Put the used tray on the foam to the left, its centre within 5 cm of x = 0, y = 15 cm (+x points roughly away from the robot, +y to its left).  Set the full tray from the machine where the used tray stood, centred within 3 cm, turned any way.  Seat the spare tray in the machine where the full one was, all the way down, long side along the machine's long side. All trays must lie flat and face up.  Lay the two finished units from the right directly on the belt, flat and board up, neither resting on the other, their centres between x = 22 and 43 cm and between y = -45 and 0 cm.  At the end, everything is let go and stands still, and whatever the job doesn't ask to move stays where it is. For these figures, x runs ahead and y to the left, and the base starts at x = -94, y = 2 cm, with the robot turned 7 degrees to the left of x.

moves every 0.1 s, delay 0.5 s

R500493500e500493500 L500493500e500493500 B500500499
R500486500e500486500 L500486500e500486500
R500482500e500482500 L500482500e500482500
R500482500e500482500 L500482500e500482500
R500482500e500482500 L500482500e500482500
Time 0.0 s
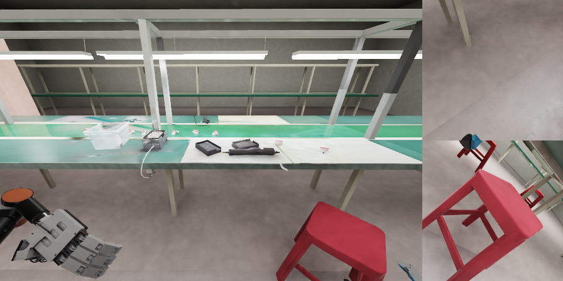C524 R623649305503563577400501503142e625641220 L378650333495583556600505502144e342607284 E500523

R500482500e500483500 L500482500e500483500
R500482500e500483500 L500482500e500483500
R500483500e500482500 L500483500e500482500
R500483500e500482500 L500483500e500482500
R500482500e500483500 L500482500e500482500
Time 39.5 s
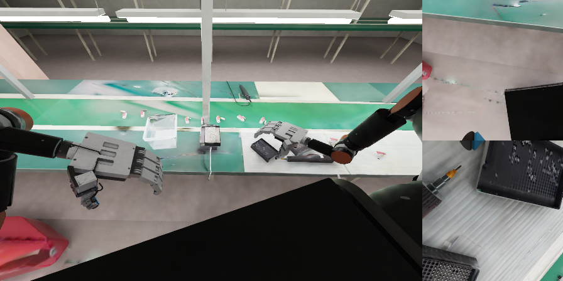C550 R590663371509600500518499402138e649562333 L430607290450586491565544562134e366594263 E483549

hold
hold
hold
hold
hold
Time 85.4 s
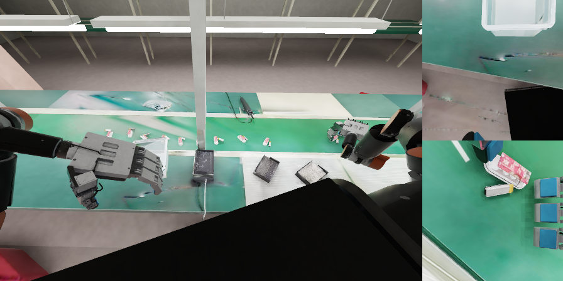C550 R700670400509600499403509475058e652577329 L430607289450586491565544562135e366594263 E483549

R529494450499514500500
R532497445499516500500
R532498445500516500500
R533498443500516500500
R532498444500515500500
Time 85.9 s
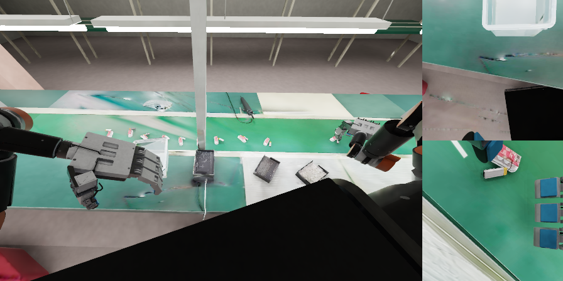C550 R706662391509600499402509484058e657569327 L430607289450586491565544562135e366594263 E483549

R532498444499515499500
R532498444499516499505
R533498443500516500505
R530498449500514500500
R527498453499513500500
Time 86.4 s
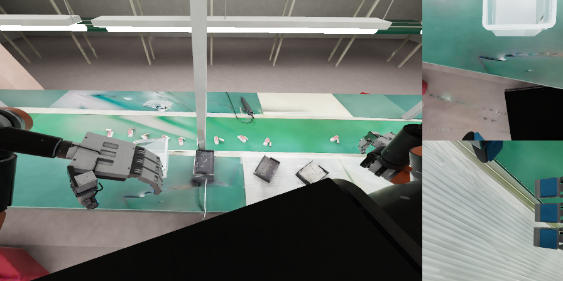C550 R723660361508600497401508514058e663565322 L430607289450586491565544562135e366594263 E483549

R519499467499509500500
R512499480500505500500
R505499490
R502499497
hold
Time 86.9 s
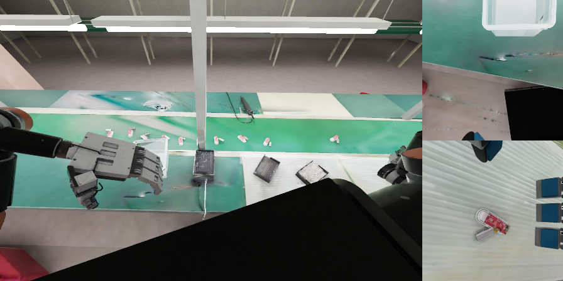C550 R740660331507600494410508542061e667565318 L430607289450586491565544562135e366594263 E483549

hold
R499502498
R499503495500501499500
R498507490
R496511487499502500500
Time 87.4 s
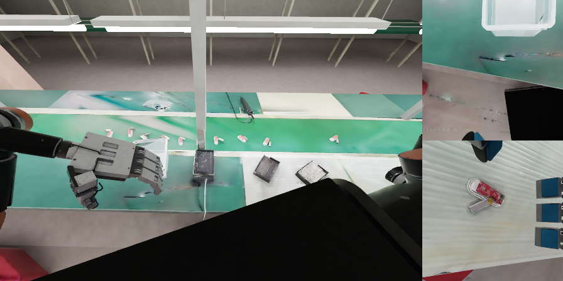C550 R744659324506600493413508548061e668565317 L430607289450586491565544562135e366594263 E483549

R497513488
R497514491
R498514493
R499513496
R499509498
R499506499
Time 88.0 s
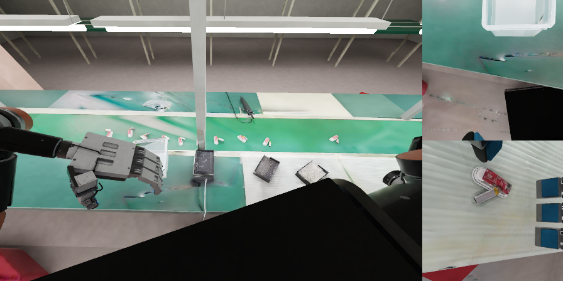C550 R743663319507600493414509550061e667569318 L430607289450586491565544562135e366594263 E483549

R500503499500500500460
R500501500500500500460
R500500500 B500500500
R500500500
hold
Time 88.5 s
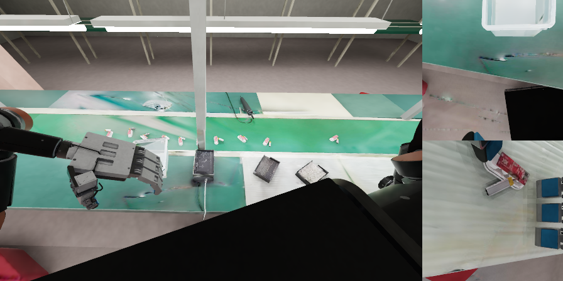C550 R742669317507599492414509550061e665576319 L430607289450586491565544562135e366594263 E483549

hold
hold
hold
R500497500
R500494500
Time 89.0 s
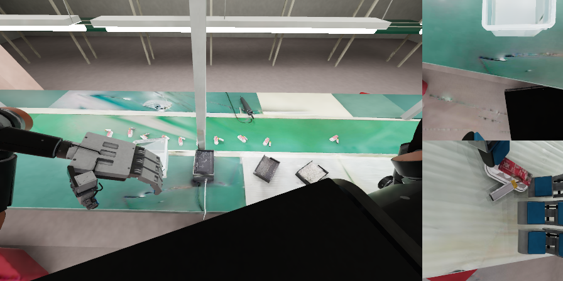C550 R742669317507599492414509550026e665576319 L430607289450586491565544562135e366594263 E483549

R500490500
R500486500
R500488500
R501492500
R501496500
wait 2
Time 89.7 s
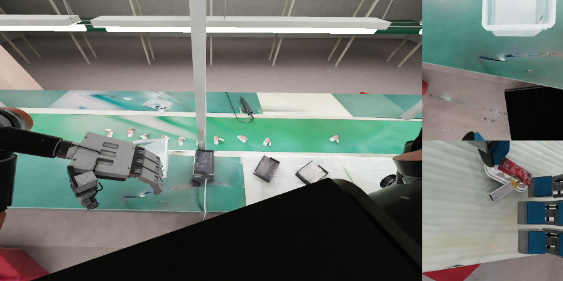C550 R742665317507599492414510550026e666572319 L430607289450586491565544562135e366594263 E483549

hold
R493500506501498500500
R487500512501497500500
R475501524500494500500
R464501535500491500500
